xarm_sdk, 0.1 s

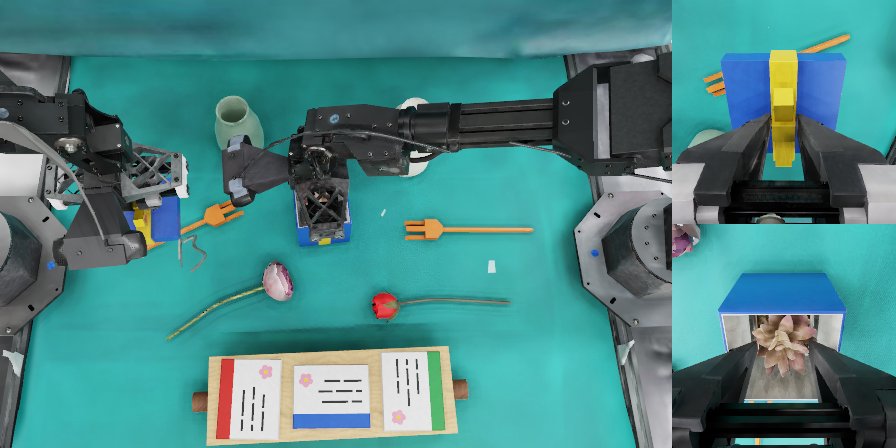R 75 4 74, 0 1 -100, 100 10 0, 39. L 44 235 156, 0 0 -100, -9 100 0, 18. Camera -222 0 827, 33 -2 -94, -1 -100 2
right.set_servo_cartesian([74.9, 4.2, 74.4, -179.9, -0.3, 95.7])
right.set_gripper_position(468)
left.set_servo_cartesian([43.8, 235.2, 155.7, 179.7, 0.2, -174.6])
left.set_gripper_position(212)

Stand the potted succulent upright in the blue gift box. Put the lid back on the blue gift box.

right.set_servo_cartesian([75.0, 4.4, 74.6, -179.9, -0.3, 95.7])
right.set_gripper_position(621)
left.set_servo_cartesian([43.8, 235.1, 155.7, 179.7, 0.2, -174.6])
left.set_gripper_position(28)
